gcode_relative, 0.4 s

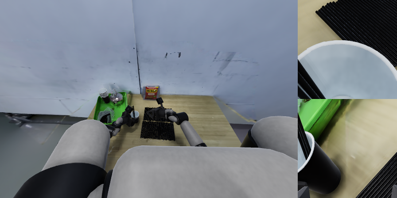R 494 52 118, 46 77 -45, 66 -63 -41, 58. L 483 176 68, 64 -58 -49, -67 -74 1, 65. Base. Camera 65 61 699, 69 1 -72, 2 -100 0

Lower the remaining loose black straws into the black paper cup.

T1 G91 G1 X0.7 Y-51.9 Z-11.1 A-7.5 B6.6 C-5.7 S60.1
T2 G91 G1 X0.0 Y0.0 Z0.0 A0.0 B0.0 C0.0 S64.5
